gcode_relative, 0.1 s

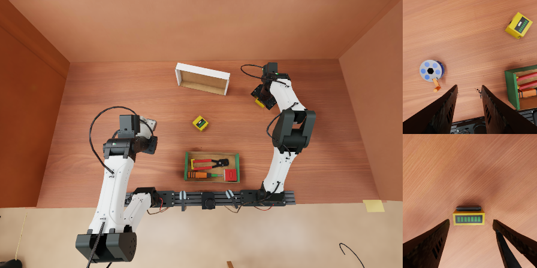R 477 -297 40, 15 -15 -98, -73 -68 -1, 75. L 234 240 150, 33 -8 -94, -25 -97 -1, 41. Camera 39 25 878, 30 0 -95, -1 -100 0

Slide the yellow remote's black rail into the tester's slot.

T1 G91 G1 X0.9 Y-0.6 Z-4.1 A0.0 B-0.1 C0.2 S76.3
T2 G91 G1 X0.0 Y0.0 Z0.0 A0.0 B0.0 C0.0 S40.3
